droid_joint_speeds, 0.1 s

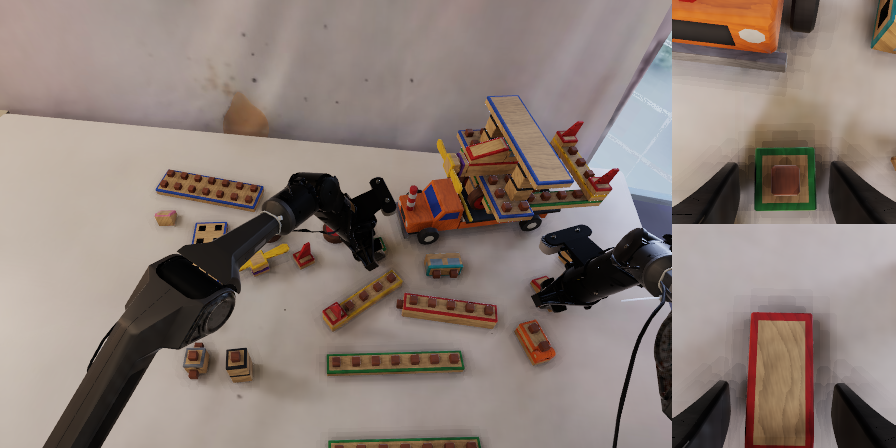R joints -12 123 -79 17 41 -52, 434 -374 22, 23 11 -97, 43 -90 0, 53. L joints -27 151 -133 -25 53 50, 507 -41 18, 21 -46 -86, -91 -41 -1, 49. Camera 2 -36 733, 60 8 -79, 13 -99 0

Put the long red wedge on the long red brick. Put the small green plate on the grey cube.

[0.01, 0.00, 0.00, -0.01, 0.01, 0.01, 0.50, 0.00, 0.00, 0.00, 0.01, 0.00, 0.00, 0.54]
